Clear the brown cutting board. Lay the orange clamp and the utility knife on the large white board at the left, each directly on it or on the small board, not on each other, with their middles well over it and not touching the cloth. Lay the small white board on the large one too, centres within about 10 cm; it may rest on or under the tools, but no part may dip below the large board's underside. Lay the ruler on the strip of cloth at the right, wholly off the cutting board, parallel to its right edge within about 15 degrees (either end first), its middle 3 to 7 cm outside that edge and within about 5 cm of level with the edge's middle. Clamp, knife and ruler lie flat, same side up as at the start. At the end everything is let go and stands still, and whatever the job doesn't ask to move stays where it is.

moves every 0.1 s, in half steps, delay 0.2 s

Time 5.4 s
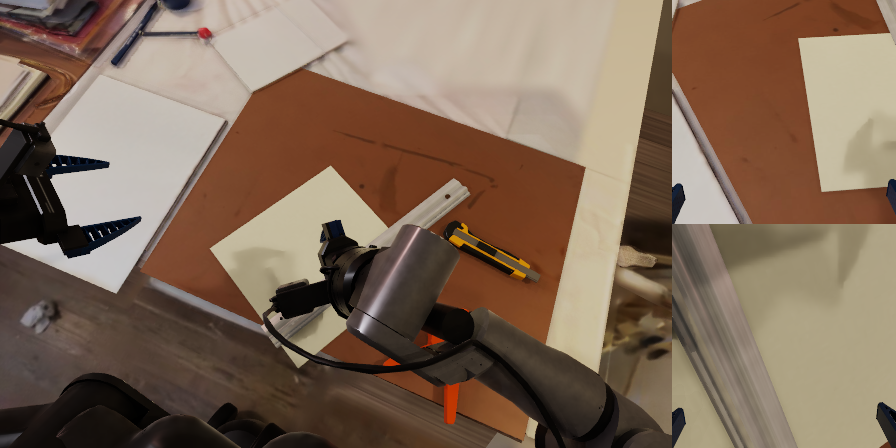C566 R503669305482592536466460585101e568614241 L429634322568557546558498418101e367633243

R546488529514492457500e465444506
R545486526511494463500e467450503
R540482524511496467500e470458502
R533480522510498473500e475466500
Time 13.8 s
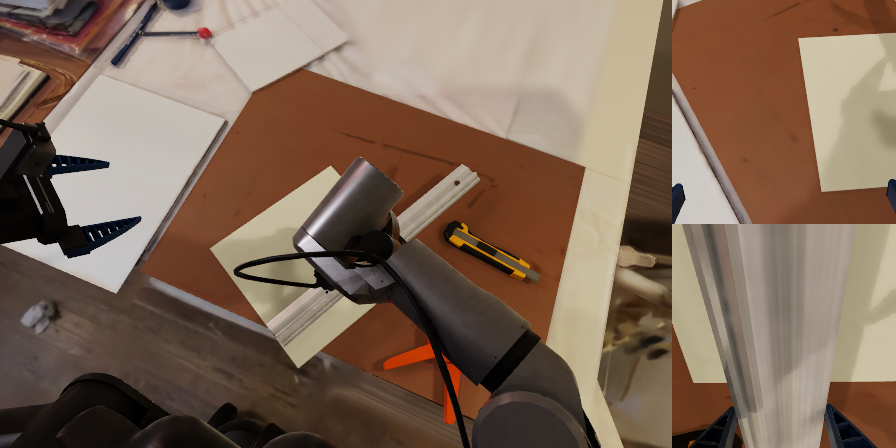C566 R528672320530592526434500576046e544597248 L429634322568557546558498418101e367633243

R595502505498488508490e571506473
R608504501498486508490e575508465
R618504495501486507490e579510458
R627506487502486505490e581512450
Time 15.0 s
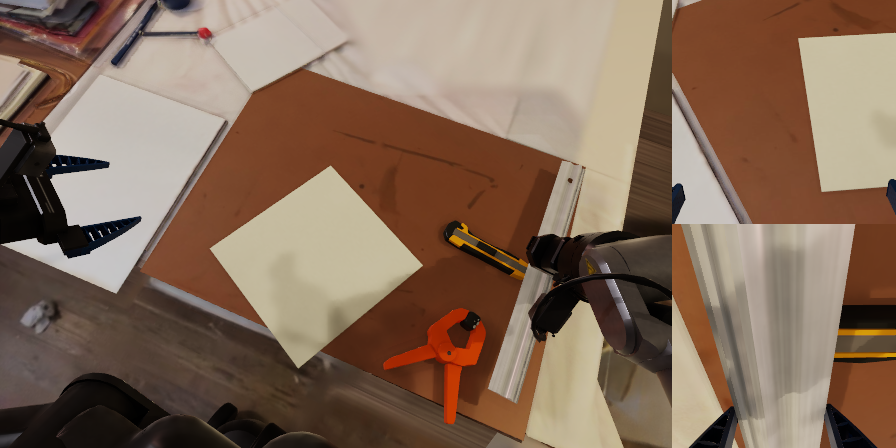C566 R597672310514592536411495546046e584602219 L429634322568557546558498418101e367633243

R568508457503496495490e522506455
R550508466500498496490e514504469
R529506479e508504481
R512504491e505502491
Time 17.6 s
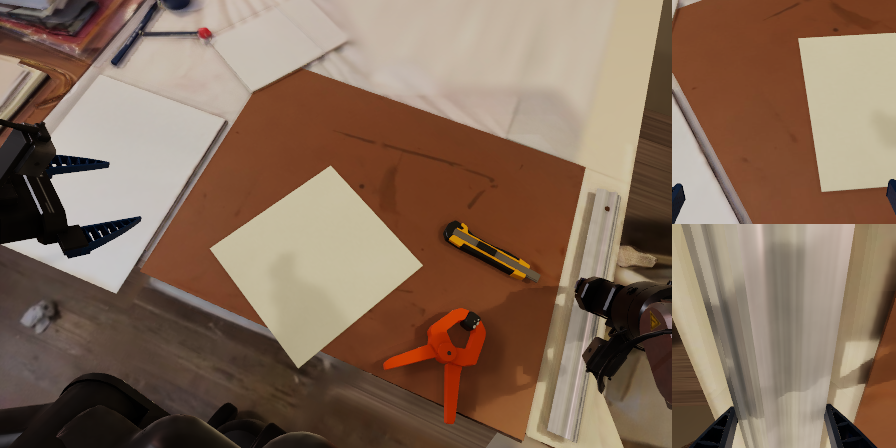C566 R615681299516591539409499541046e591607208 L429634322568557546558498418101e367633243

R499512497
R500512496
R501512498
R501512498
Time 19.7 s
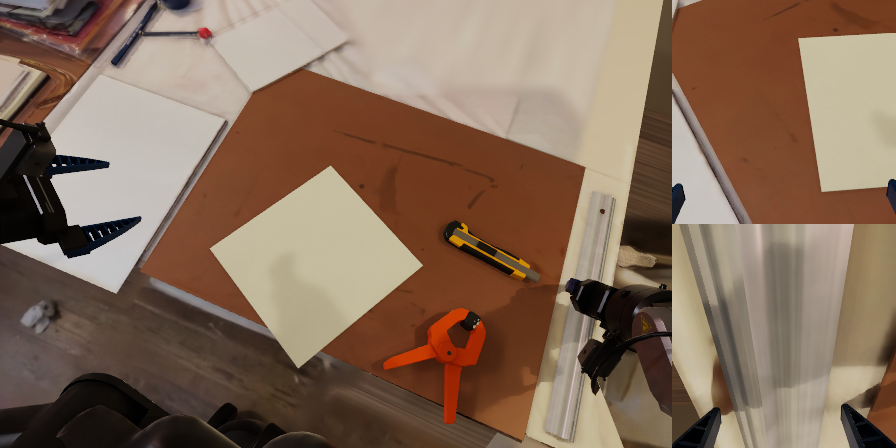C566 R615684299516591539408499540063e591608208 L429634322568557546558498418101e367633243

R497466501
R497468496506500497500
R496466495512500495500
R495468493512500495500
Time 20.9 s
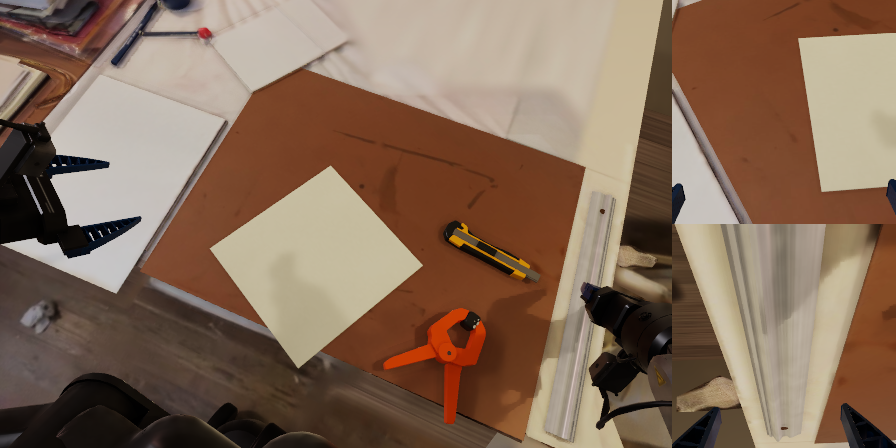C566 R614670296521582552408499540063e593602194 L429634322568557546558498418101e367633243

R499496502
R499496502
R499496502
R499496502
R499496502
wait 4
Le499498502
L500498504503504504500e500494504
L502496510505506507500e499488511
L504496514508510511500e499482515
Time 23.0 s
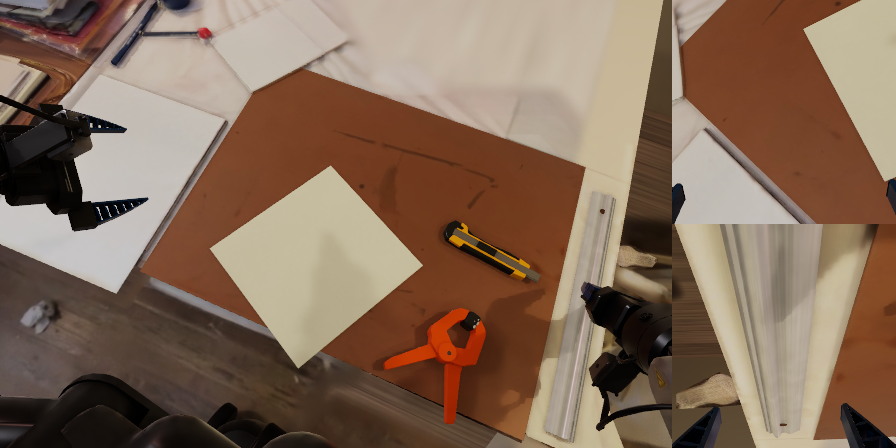C566 R614669296521582553408498540063e593602193 L433631332564564543531530410101e367621254

L530502546522534530500e520452552
L536504547524536531500e525452554
L542508548523540533500e531454557
L547512548523542533500e538454561
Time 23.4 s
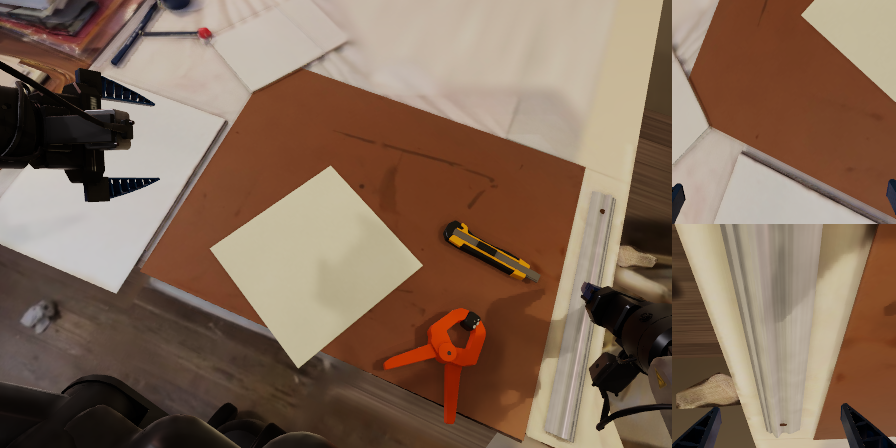C566 R614669296521582553408498540063e593602193 L439631342559571540499550413101e371611265

L551516548523542533500e543458559
L554520547523544533500e547460560
L558524545521548532500e554464561
L561530542521548532500e559470559
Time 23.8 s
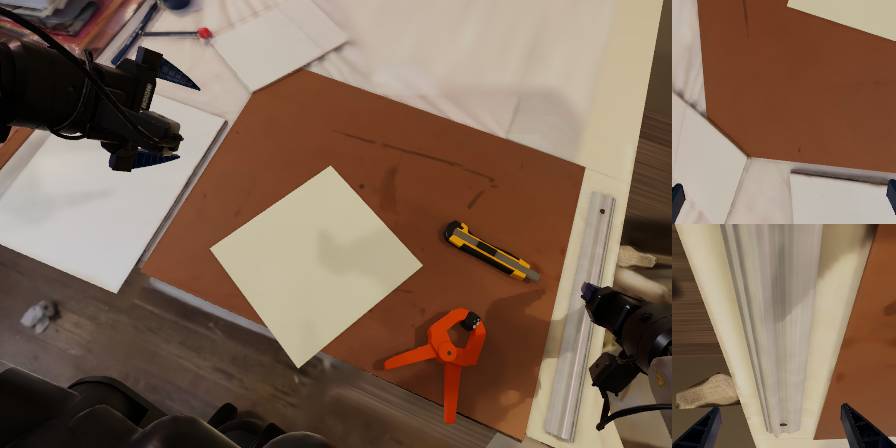C566 R614669296521582553408498540063e593602193 L449633352553577535459559431101e379602277

L566536538521548532500e562476558
L568540534520550531500e566480556
L570544531518550530500e569484553
L570548526518550530500e571490549
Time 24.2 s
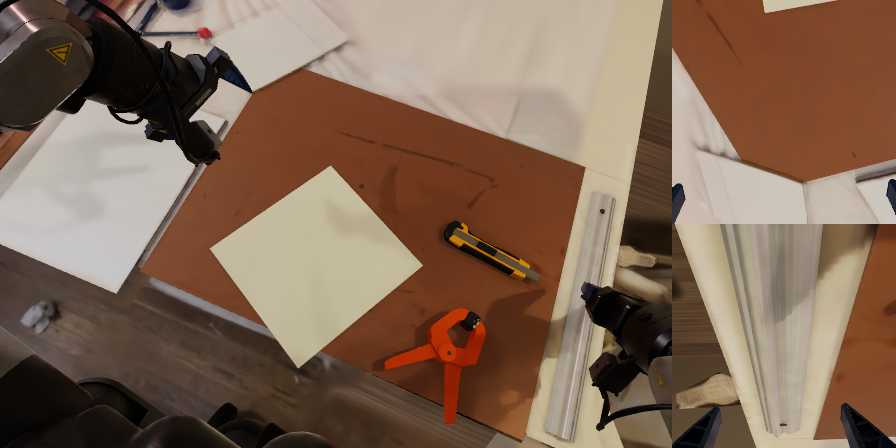C566 R614669296521582553408498540063e593602193 L462639361546583531425555463101e391596289

L570550522516550529500e571496545
L568552516515550526500e571500541
L569554512516550525500e570504535
L566558508515548524500e567508531
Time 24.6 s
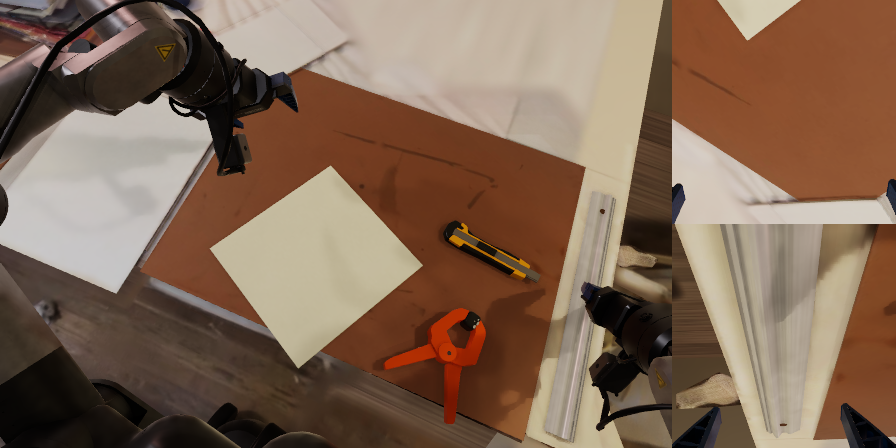C566 R614669296521582553408498540063e593602193 L477649366538589526408539503101e406594299

L563556505511546522500e566512529
L559556500510542519500e564516525
L556554498511540517500e558516520
L551552493509540516500e555516516
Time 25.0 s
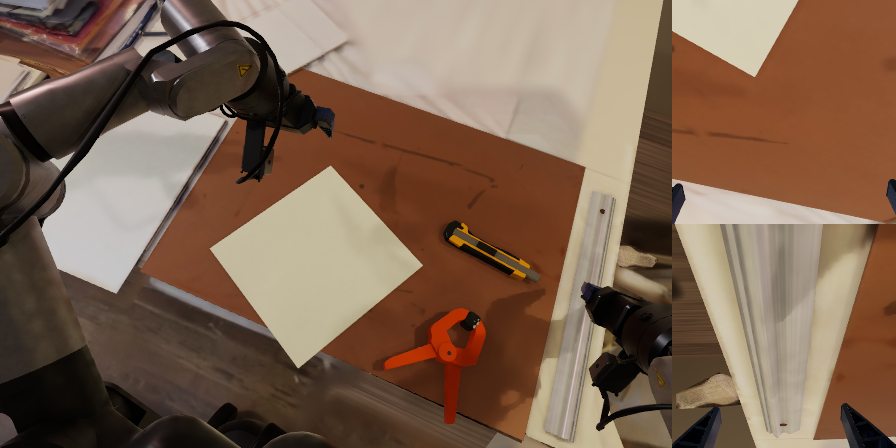C566 R614669296521582553408498540063e593602193 L491660367532592523411521540101e420596306

L545548492508536515500e552516512
L540544492507530513500e547516509
L536538492505526512500e541516508
L529532493504524509500e533516506
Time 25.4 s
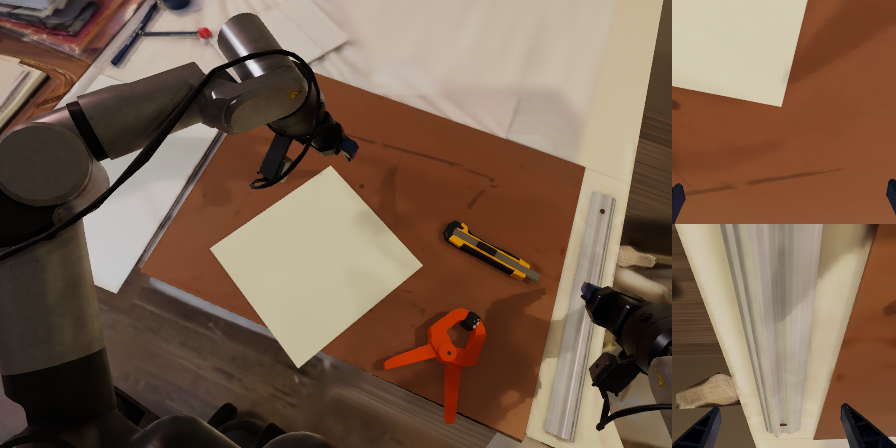C566 R614669296521582553408498540063e593602193 L502670366528594521425508565101e431599309

L524526493503518506500e525512504
L516518495504512505500e519508503
L509512496503508504500e511504501
L503506499e506502501
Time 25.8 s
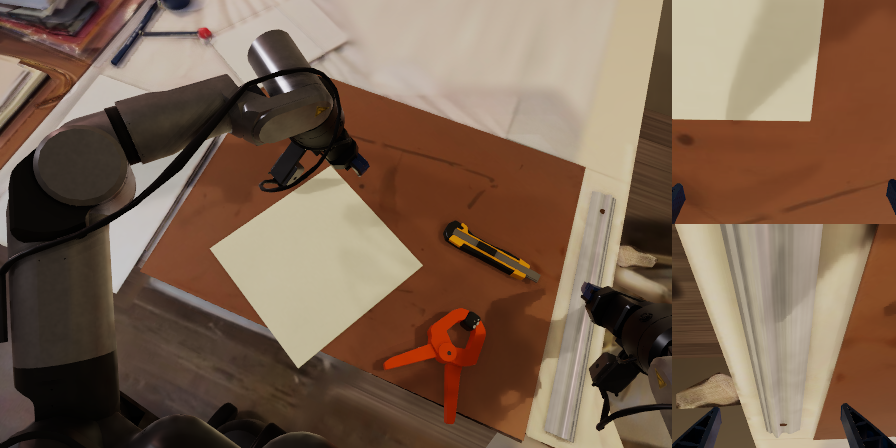C566 R614669296521582553408498540063e593602193 L508676364525595520435501576101e437601310

hold
hold
hold
hold
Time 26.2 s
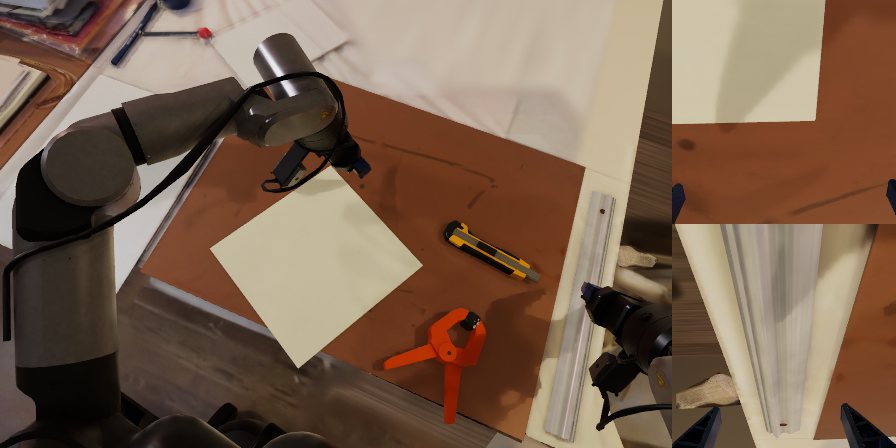C566 R614669296521582553408498540063e593602193 L509676364525595520437500578101e438602310

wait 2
L499508497500500500460
L497512496500500500460
L495514497500500500460
L495510502500500500460
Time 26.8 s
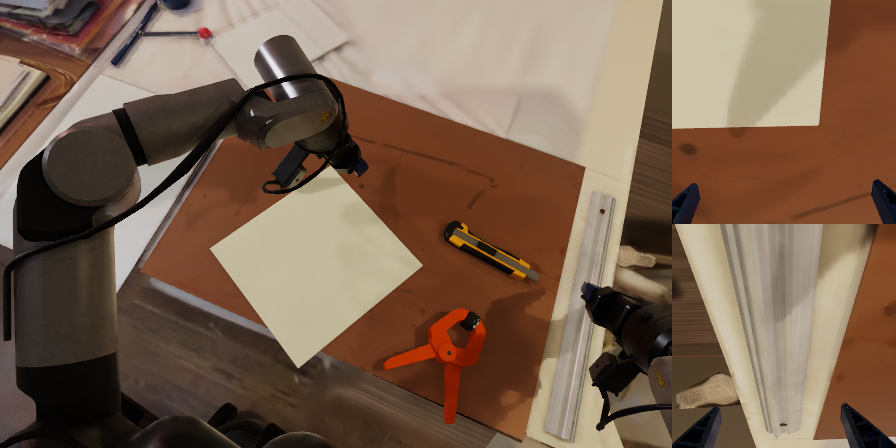C566 R614669296521582553408498540063e593602193 L509678364525595519437500578077e438602310

L496510500500500500460
L498508499500498500463
L496508500500498500479
L497506501
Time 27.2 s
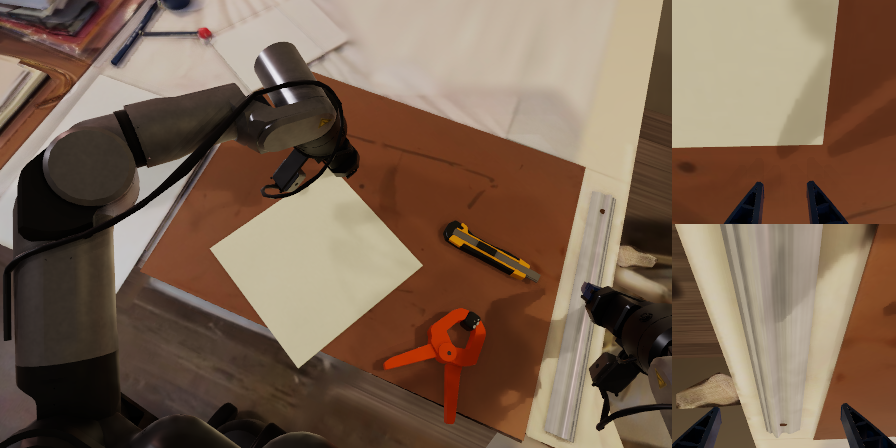C566 R614669296521582553408498540063e593602193 L508680363524595519437501578013e438603310

L497506501
L497506501
L497508501
L497508501
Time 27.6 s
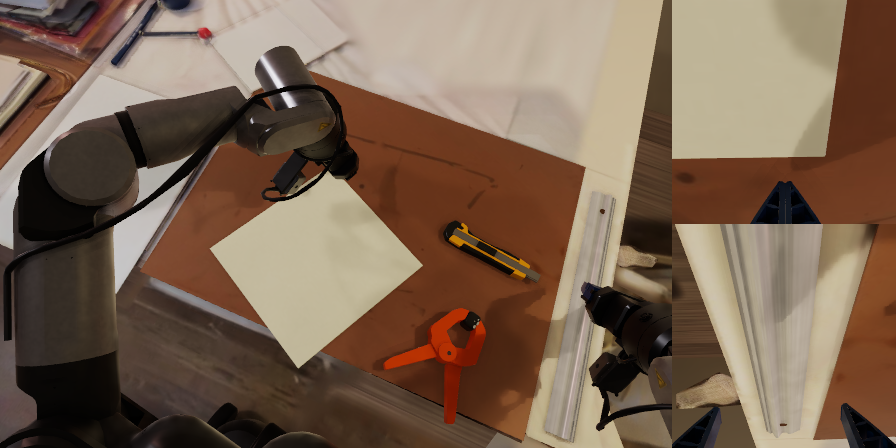C566 R614669296521582553408498540063e593602193 L508682363524595519437501578000e437603310

L497506501
L497504501
L498506504
L498506504
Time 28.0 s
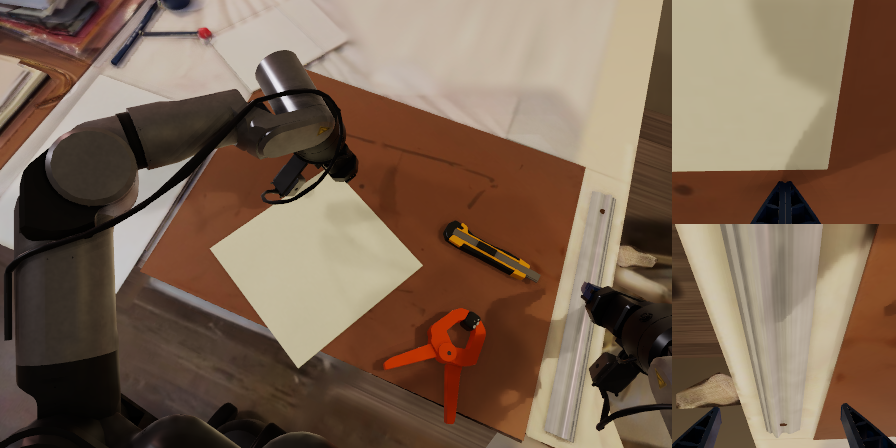C566 R614669296521582553408498540063e593602193 L508683362524595519437501578000e437604311

L498506504
L499506502
L499504502
L498504499
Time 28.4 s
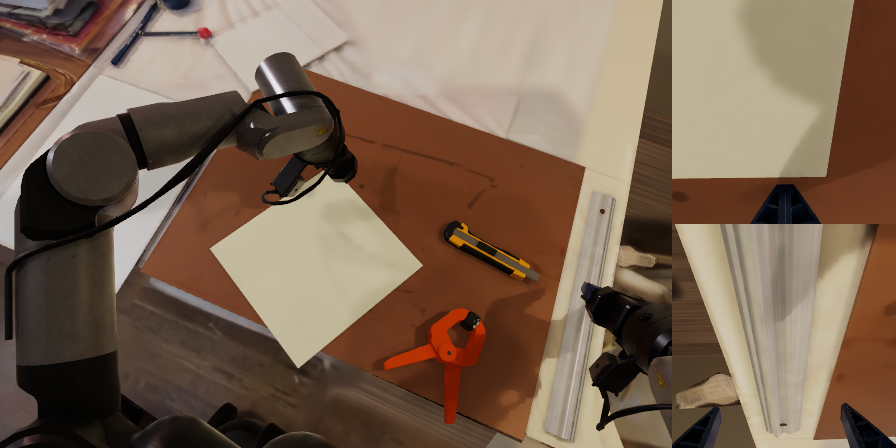C566 R614669296521582553408498540063e593602193 L508684363525595519437501577000e437604311

L498504499
L498504499
L498504499
L498504499
L498504499
L498504499
L498504499
L498504499
L498504499
L498504499
L498504499
L494502494
L490502493500498500500
L486502488
L484502487499496502500
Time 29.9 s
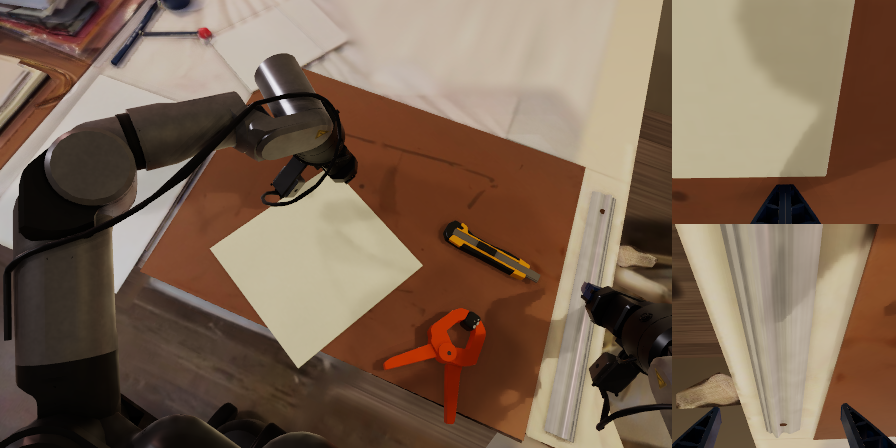C566 R614669296521582553408498540063e593602193 L508684363525595520436501577000e436604311

L484502487499494502500
L484502487
L484502487502496501500
L484502487
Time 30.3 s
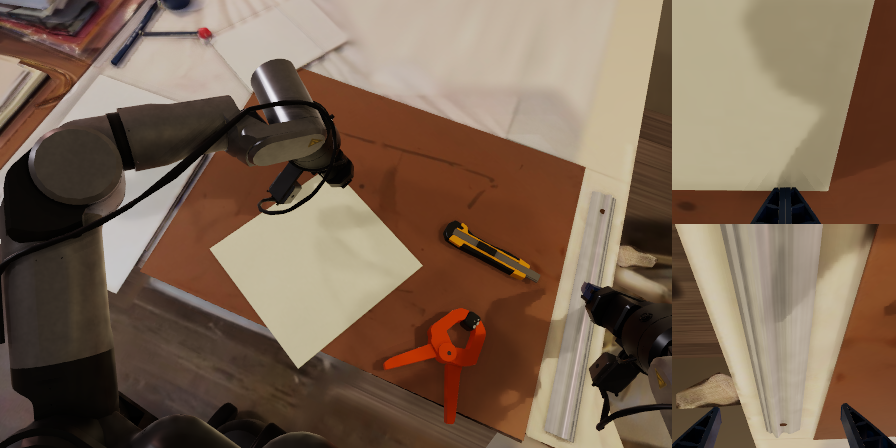C566 R614669296521582553408498540063e593602193 L505684360524595520434501575000e434602310

L483502484499496502500
L484502487
L484502487499496502500
L483502486
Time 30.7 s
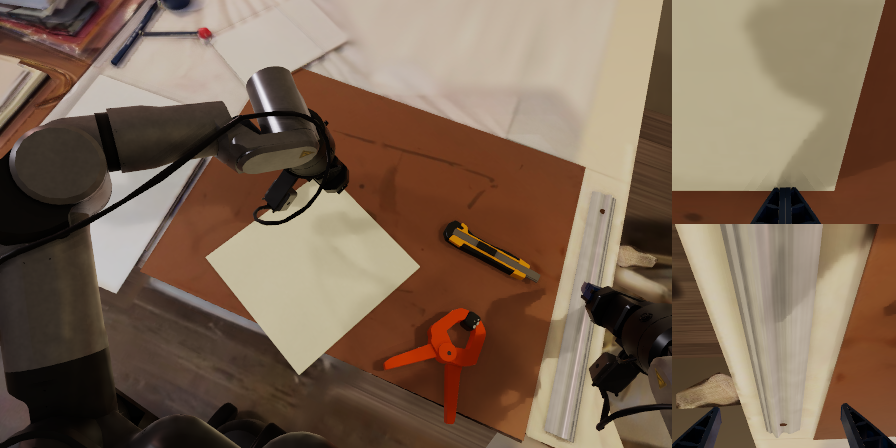C566 R614669296521582553408498540063e593602193 L503684358524595521432501573000e431601309

L483502486499496502500
L484502487500494500500
L484502487
L484502487499496502500
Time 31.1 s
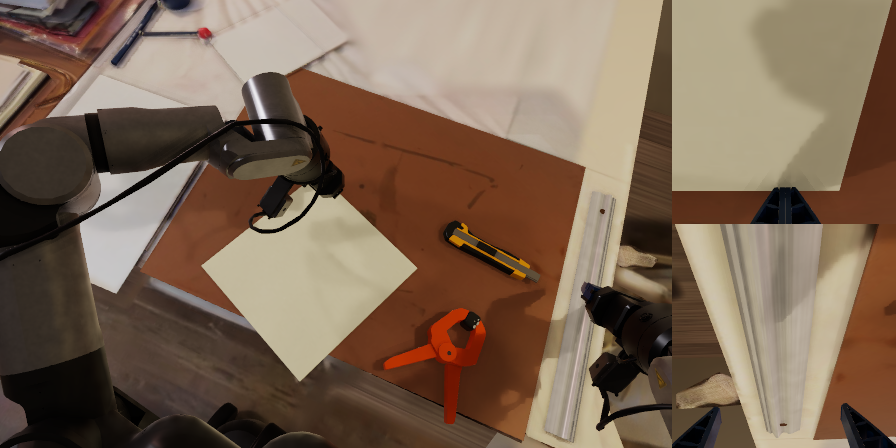C566 R614669296521582553408498540063e593602193 L500684355523595522429501571000e428600309

L484502487
L483502486499496502500
L483502486500494500500
L484502487
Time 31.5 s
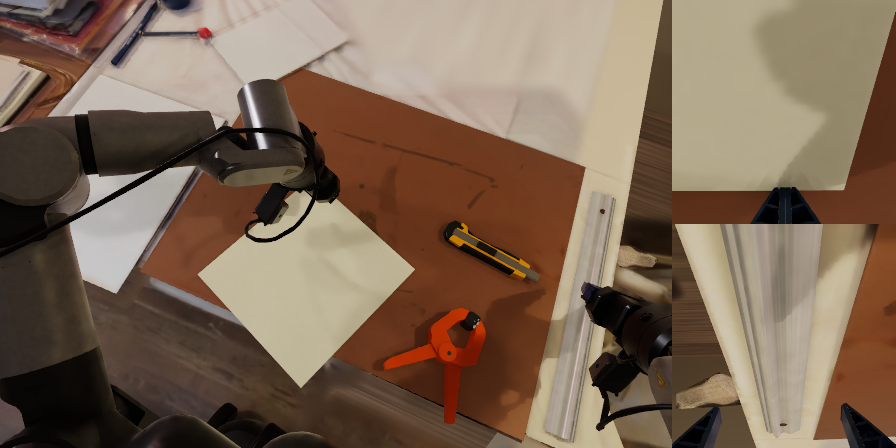C566 R614669296521582553408498540063e593602193 L498684353522595523427501569000e425598308

L485502485499496502500
L485502485
L483502486499496502500
L483502486500494500500
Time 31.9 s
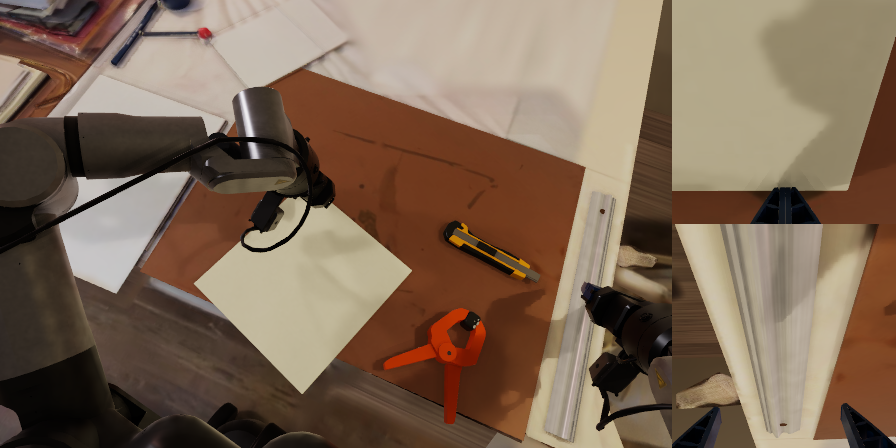C566 R614669296521582553408498540063e593602193 L496684350521595524425501566000e423597307

L484502487
L484502487499496502500
L484502487499494502500
L483502484
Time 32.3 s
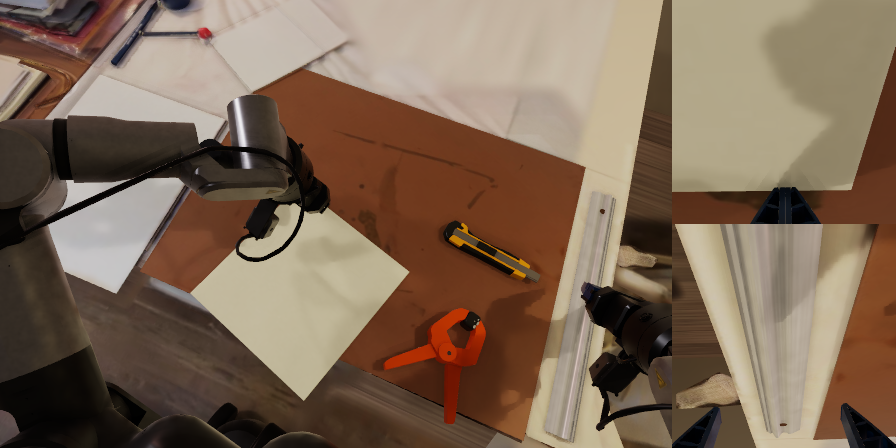C566 R614669296521582553408498540063e593602193 L493684348521595524423501564000e420597306

L483502484499496502500
L484502487499494502500
L484502487
L483502486500496500500
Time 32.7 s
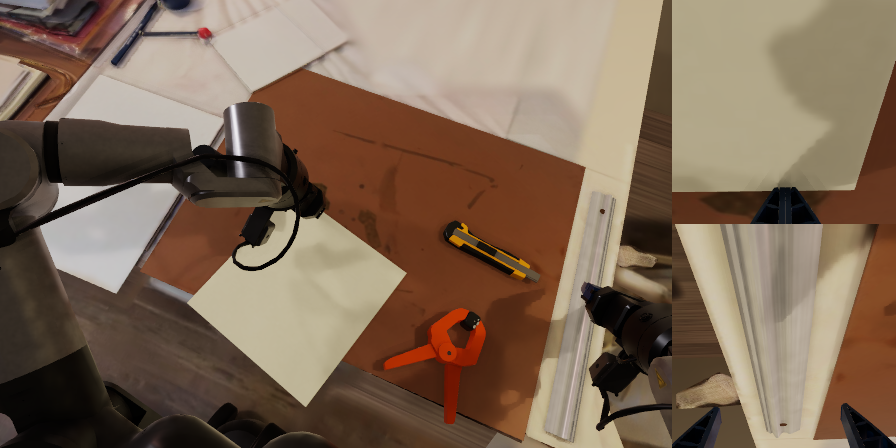C566 R614669296521582553408498540063e593602193 L491684345520595525421500561000e418596305

L483502486500494500500
L485502485
L485502485499496502500
L484502487
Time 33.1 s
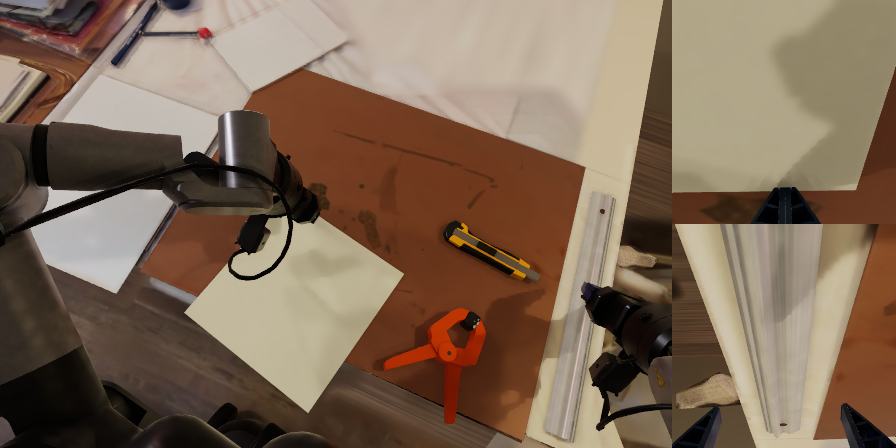C566 R614669296521582553408498540063e593602193 L488684343519595526419500558000e416596305

L489502492499498502500
L495496497
L499492502
L503480504
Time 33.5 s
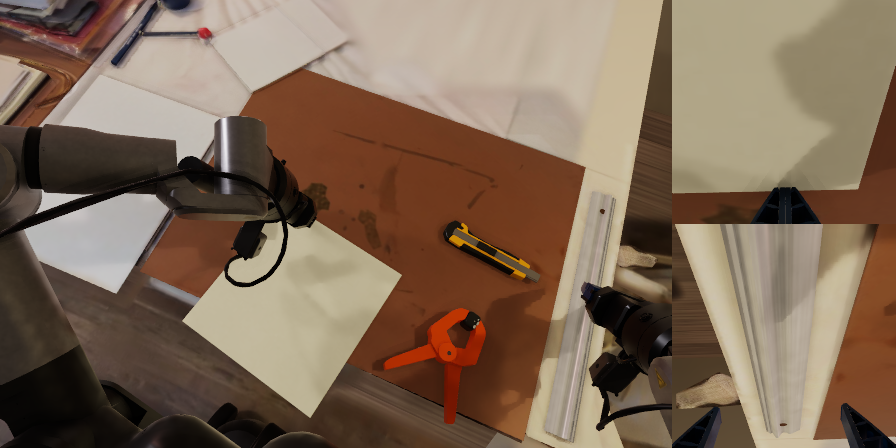C566 R614669296521582553408498540063e593602193 L486684341518595526418500557000e414595304

L506470506
L506466506
L503470506
L504482505
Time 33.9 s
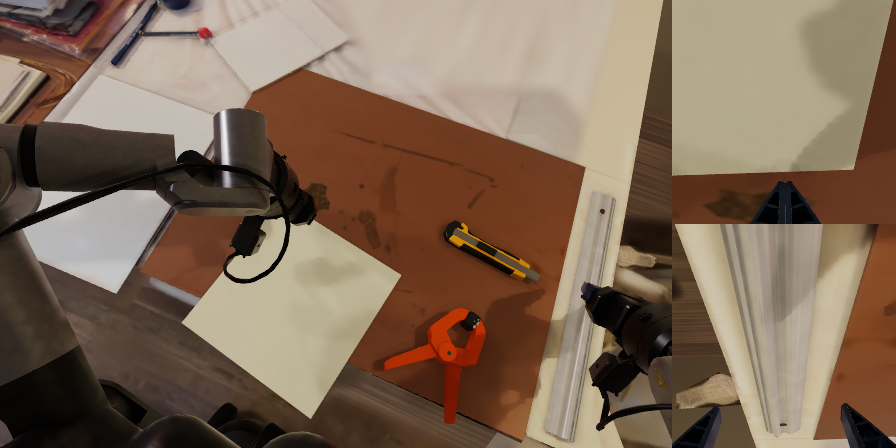C566 R614669296521582553408498540063e593602193 L486681341517595525418500557000e414594304

L503492504
L502496501
L502496501
L502496501
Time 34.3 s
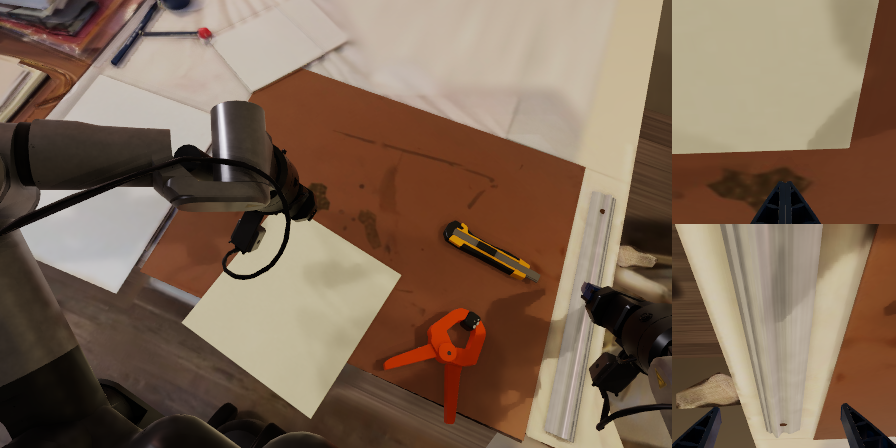C566 R614669296521582553408498540063e593602193 L487678342517595525418500557000e414594303

L502496501
L502496501
L502496501
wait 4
L496500500498498499500e494500499
L480500499496496498500e482502495
L461504497494492499500e467504489
L441508491489490499500e455508483
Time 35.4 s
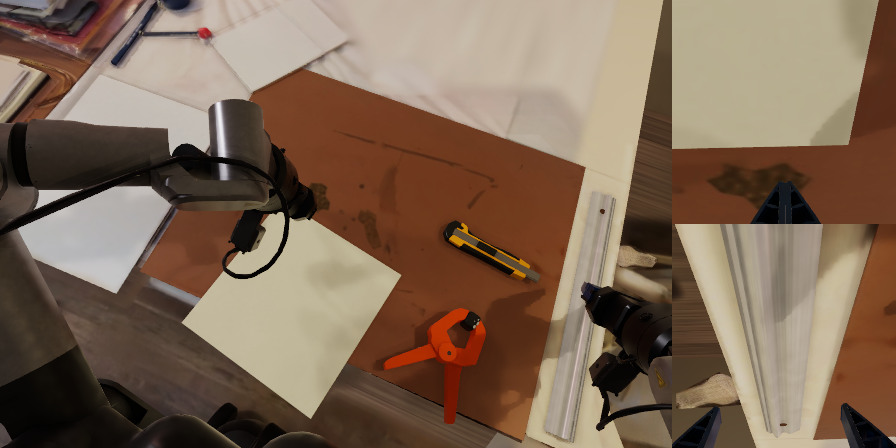C566 R614669296521582553408498540063e593602193 L486678342518595525417501556000e413594302

L427510484483488498500e441512475
L415510477480484494500e429514467
L410508470481482492500e422516456
L405510458478480490500e418518445
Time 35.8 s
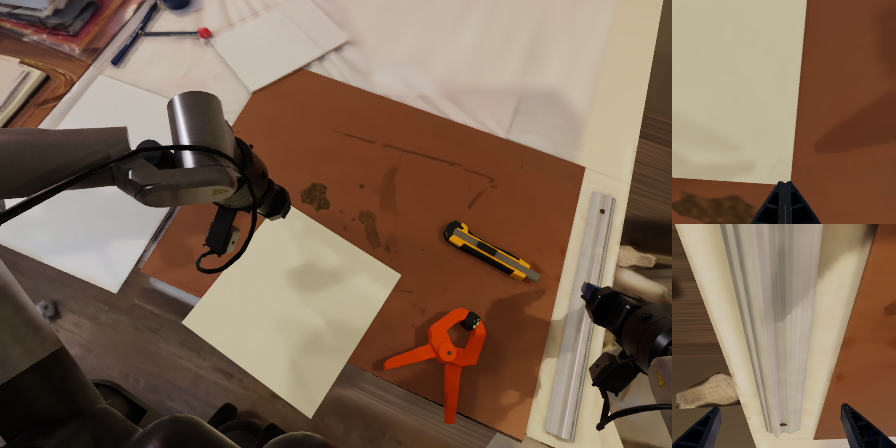C566 R614669296521582553408498540063e593602193 L473679339518597518413508549000e402595298

L406508447477480488500e420522434
L410504440476480485500e422522422
L417502430475480482500e425526412
L427498425477480479500e430530401
